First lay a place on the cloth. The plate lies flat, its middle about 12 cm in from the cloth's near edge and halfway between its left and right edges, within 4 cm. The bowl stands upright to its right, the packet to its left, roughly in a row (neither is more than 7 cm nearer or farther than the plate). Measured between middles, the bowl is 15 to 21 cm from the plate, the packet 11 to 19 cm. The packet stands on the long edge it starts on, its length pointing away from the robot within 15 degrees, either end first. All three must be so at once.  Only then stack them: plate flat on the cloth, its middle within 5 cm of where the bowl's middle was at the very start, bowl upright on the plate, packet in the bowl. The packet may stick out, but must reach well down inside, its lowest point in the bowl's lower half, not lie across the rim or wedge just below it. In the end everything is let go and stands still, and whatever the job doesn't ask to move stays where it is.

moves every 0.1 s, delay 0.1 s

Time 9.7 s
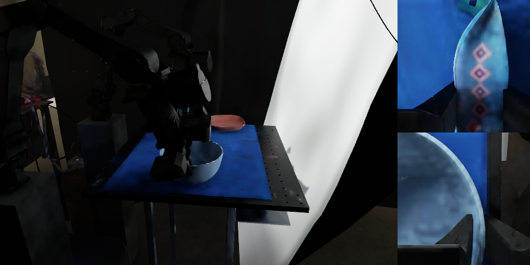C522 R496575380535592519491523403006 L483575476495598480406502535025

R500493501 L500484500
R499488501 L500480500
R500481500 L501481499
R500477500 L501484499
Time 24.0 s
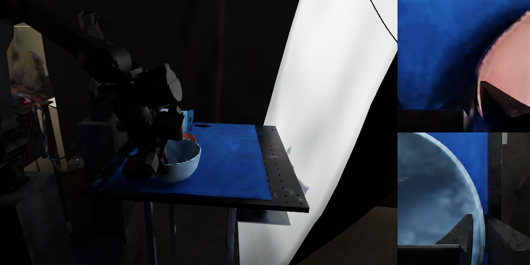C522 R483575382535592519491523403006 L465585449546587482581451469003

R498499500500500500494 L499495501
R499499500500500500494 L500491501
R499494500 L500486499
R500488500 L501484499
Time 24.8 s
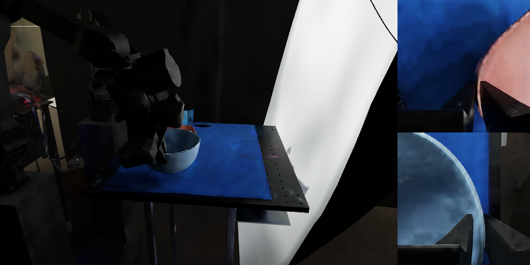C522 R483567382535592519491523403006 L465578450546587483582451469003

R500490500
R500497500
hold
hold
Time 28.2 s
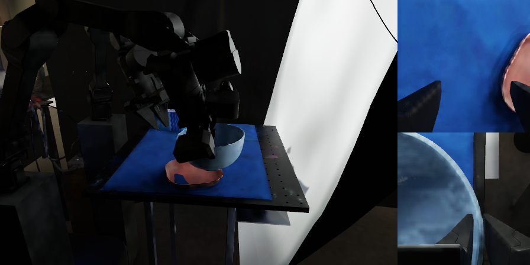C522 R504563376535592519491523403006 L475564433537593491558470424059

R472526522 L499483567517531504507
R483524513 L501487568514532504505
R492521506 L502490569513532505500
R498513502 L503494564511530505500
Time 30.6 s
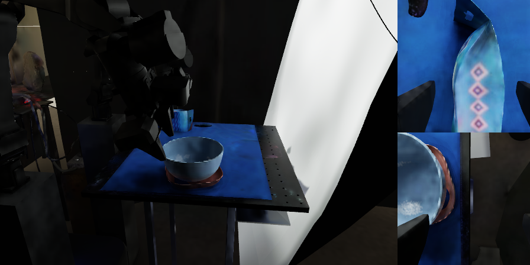C522 R484551364535592518491522403069 L479575478519598498489500401061

R489485479 L501503499500500500460
R495494491 L500501500500500500475
R499498497 L499500501500500500495
L500501500
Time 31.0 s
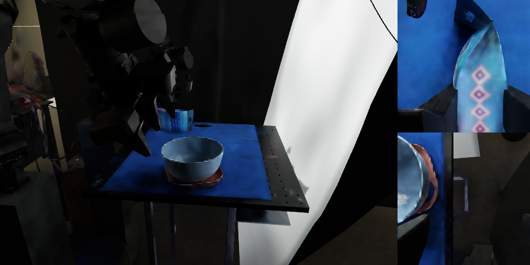C522 R482547359535592518491523403069 L479576478520598498489500401024

hold
L500496500
L500491500
L500485500
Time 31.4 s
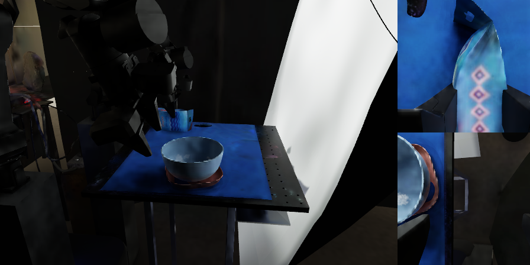C522 R482547359535592518491523403069 L479574478519598498489500401024

L500480500
L500481500
L501484500
L501491499
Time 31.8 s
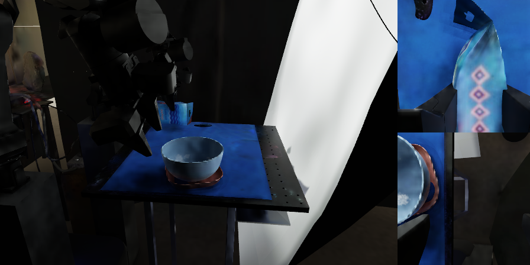C522 R482547359535592518491523403069 L479568478519598498489500401024

L500497499
hold
hold
L501498500
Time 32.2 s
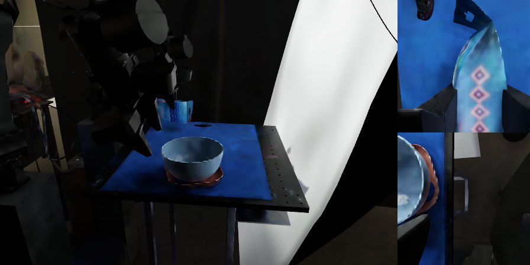C522 R482547359535592518491523403069 L479567478519598498488500401024

L501498500
hold
hold
hold
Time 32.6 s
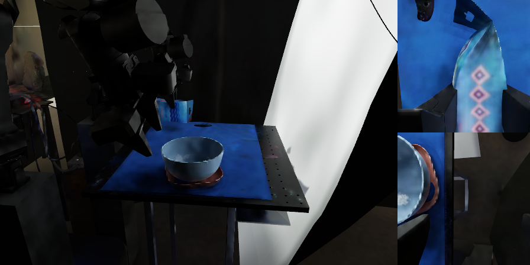C522 R482547359535592518491523403069 L479567478519598498488500401024

L503496492498501498500
L505491484496502496500
L509483468492503491500
L513476456490503487500
L516471445487504485500
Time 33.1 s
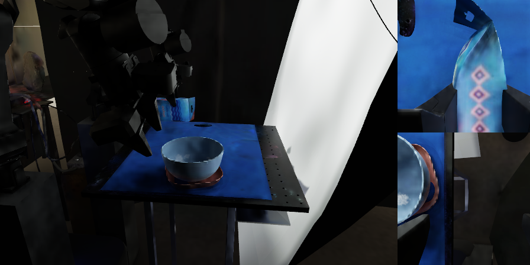C522 R482547359535592518491523403069 L482561467530595488484492402024

L517470440486505484500
L518471438486505483500
L518471437485504483500
L519472437485504483500
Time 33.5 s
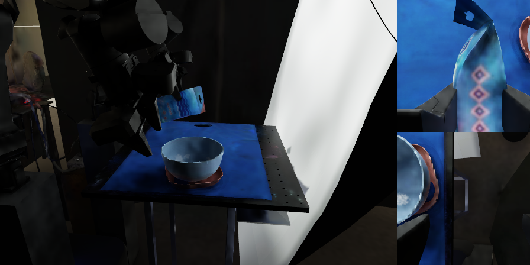C522 R482547359535592518491523403069 L489550442549581468474478406024

L519473437485504483500
L519477437486504483500
L518478436486504483500
L516490444488504485500
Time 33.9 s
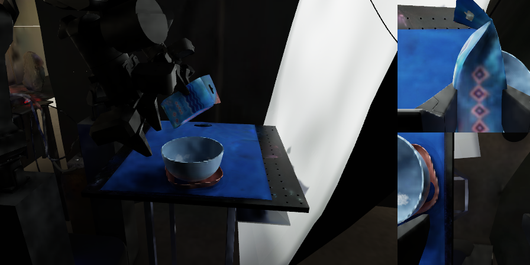C522 R482547359535592518491523403069 L497542416563560451462468413024

L514500453489503487500
L510518471493502492500
L506530483497501496500
L503536493
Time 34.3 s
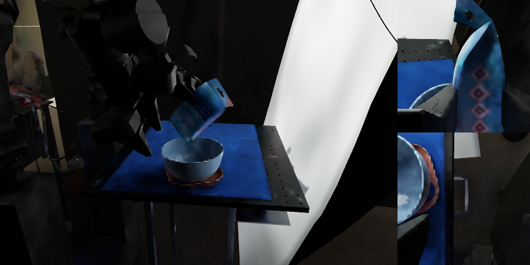C522 R482547359535592518491523403069 L501547403568546443455464418024

L502537497
L501529499
L501524500
L500513500
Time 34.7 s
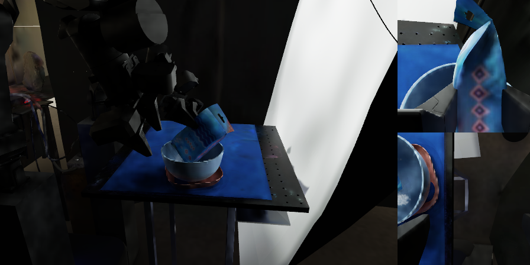C522 R482547359535592518491523403069 L502560402568546443455464418024

L500507500
L500503500500500500524
L501501500499500500524
L501501501500500500513
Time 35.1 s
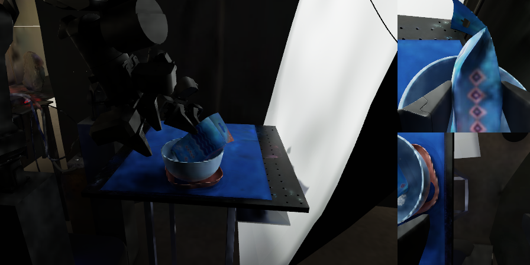C522 R482547359535592518491523403069 L502561402568545442455464418051

L500502501
L500503501
hold
hold
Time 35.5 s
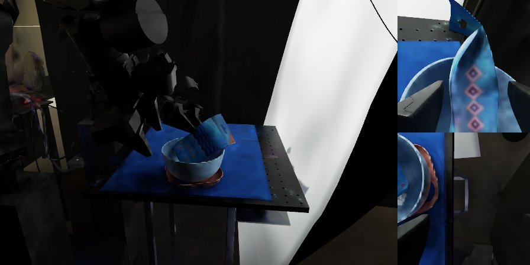C522 R482547359535592518491523403069 L502561402568545442455464418048

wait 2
L496498503
L493496506
L486490513500500500510
L481486519500500500510
L477481530500499500517
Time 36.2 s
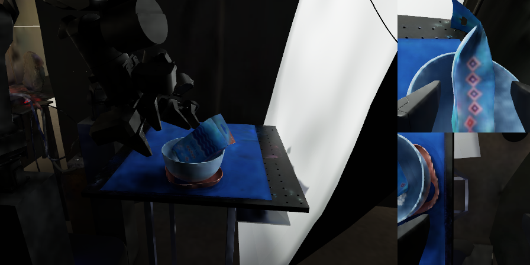C522 R482547359535592518491523403069 L497558407568546442454464418060

L475478536500499500510
L478477538500500500505
L482478537
L487484527
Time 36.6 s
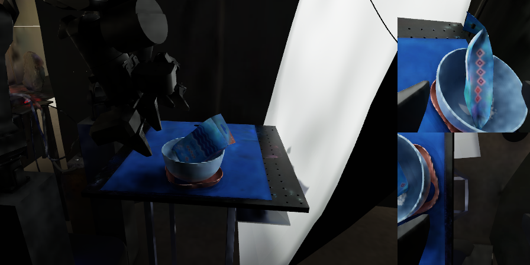C522 R482547359535592518491523403069 L488549421568545443455464418070

L491490518
L496496508
L499499503
hold
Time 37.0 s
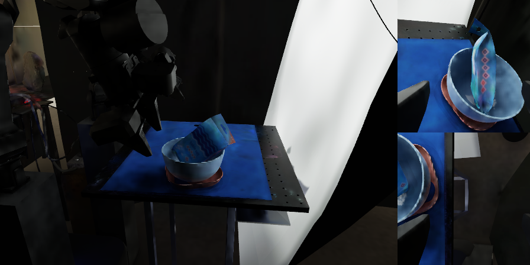C522 R482547359535592518491523403069 L486546426568545443455464418070

hold
hold
hold
hold
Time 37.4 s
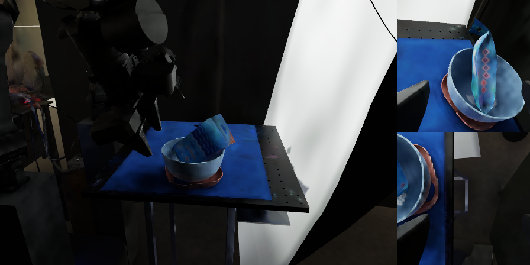C522 R482547359535592518491523403069 L486546426568545443455464418070

hold
hold
hold
hold
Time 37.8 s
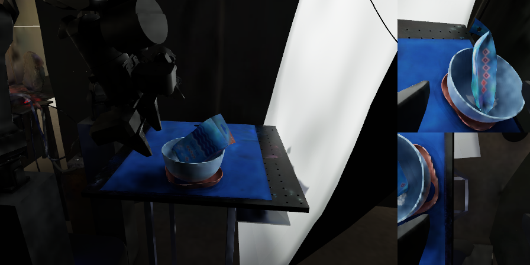C522 R482547359535592518491523403069 L486546426568545443455464418070

hold
hold
hold
hold
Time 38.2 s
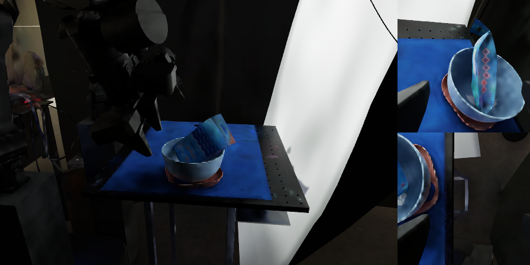C522 R482547359535592518491523403069 L486546426568545443455464418070

done
